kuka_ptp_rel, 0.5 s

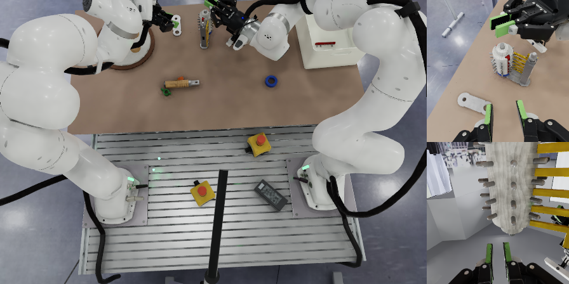R joints -25 34 52 -122 143 123 -2, 620 -6 161, 62 77 14, -78 63 0, 19. L joints -38 -4 16 -133 -65 152 96, 551 139 152, 33 -62 -71, -87 -49 2, 40. Camera -219 21 1083, 29 -1 -96, -6 -100 -1

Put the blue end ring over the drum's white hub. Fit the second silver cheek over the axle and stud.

R: PTP_REL {A1 -5.00, A2 -15.84, A3 4.17, A4 -3.47, A5 -8.14, A6 13.01, A7 11.91}
R: GRIP(24.2)
L: PTP_REL {A1 0.45, A2 5.17, A3 -1.34, A4 5.00, A5 24.99, A6 2.66, A7 -39.47}
L: GRIP(50.2)
